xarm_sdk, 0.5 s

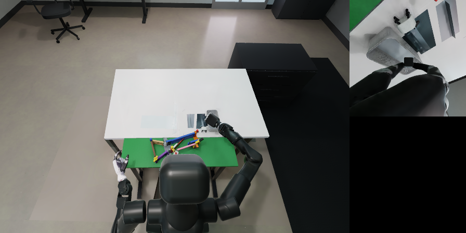R 604 -263 129, 52 -13 -84, 56 80 22, 14, tips 3 94 165, 2 130 184, -10 96 122, -27 101 119, -48 106 117. L 360 342 168, 77 -49 41, 55 83 -3, 53, tips -5 91 166, -4 160 173, 7 110 114, 24 113 115, 42 111 114. Camera -88 40 1249, 56 -3 -83, -4 -100 1
right.set_servo_cartesian([604.1, -262.8, 129.0, 165.5, 29.3, 138.1])
right.set_gripper_position(132)
right.move_thumb(2.5, 94.5, 165.1)
right.move_index(1.5, 130.4, 183.8)
right.move_middle(-10.4, 95.9, 121.6)
right.move_ring(-27.3, 101.2, 119.3)
right.move_little(-47.8, 105.9, 117.5)
left.set_servo_cartesian([360.4, 341.9, 168.0, -4.1, 65.8, -37.2])
left.set_gripper_position(473)
left.move_thumb(-5.2, 91.3, 166.1)
left.move_index(-3.7, 159.6, 173.2)
left.move_middle(6.6, 109.7, 114.2)
left.move_ring(24.3, 112.5, 115.4)
left.move_little(42.3, 110.6, 113.6)

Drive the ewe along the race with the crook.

right.set_servo_cartesian([602.5, -263.7, 96.4, 166.1, 29.1, 138.4])
right.set_gripper_position(0)
right.move_thumb(2.5, 94.4, 165.2)
right.move_index(1.5, 129.7, 183.6)
left.set_servo_cartesian([360.3, 341.9, 167.8, -4.1, 65.9, -37.2])
left.set_gripper_position(506)
left.move_thumb(-5.1, 91.5, 166.0)
left.move_index(-3.7, 159.4, 173.2)
